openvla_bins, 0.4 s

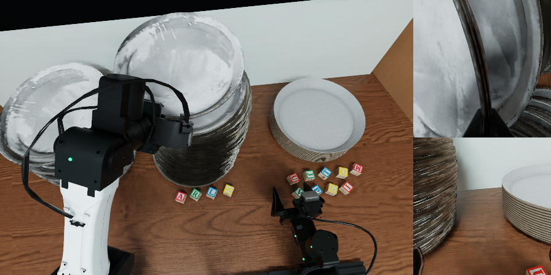R 243 150 747, -17 -83 53, 99 -12 11, 92. L -108 -44 575, 18 -27 95, -17 94 30, 6. Camera 912, -2 -46 -89

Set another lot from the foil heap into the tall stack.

128 128 128 128 128 128 255 129 140 151 123 128 129 0
